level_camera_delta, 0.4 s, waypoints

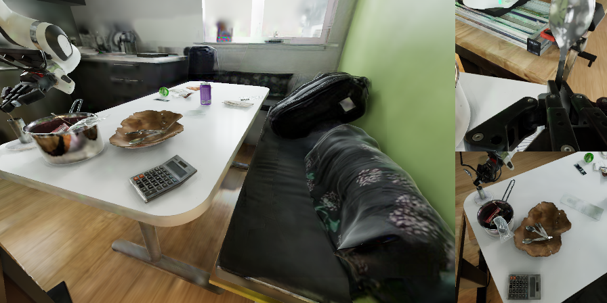R -678 186 558, -9 42 -90, -99 0 10, 9. Camera 314, 1 50 86, 100 -3 0

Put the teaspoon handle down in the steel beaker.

R503521505502499500491
